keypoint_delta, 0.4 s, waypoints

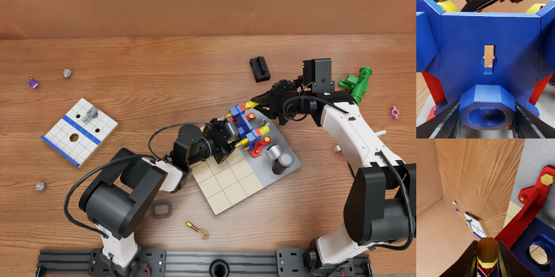R 131 728 383, -72 62 32, 33 71 -62, 20. L 85 790 314, 85 26 46, 48 0 -88, 44. Camera 888, 0 93 36, 100 0 0

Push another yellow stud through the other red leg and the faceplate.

R492501503498508475485481500 L501500500477500543518500465
